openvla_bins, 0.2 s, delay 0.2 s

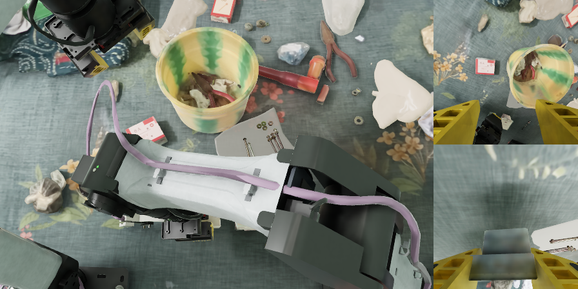R -17 109 632, 41 29 87, -2 -95 32, 46. L -134 -135 527, 12 16 98, 77 -64 1, 58. Camera 690, -3 -37 -93

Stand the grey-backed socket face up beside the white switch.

128 129 133 126 132 126 84 128 128 128 128 128 128 159
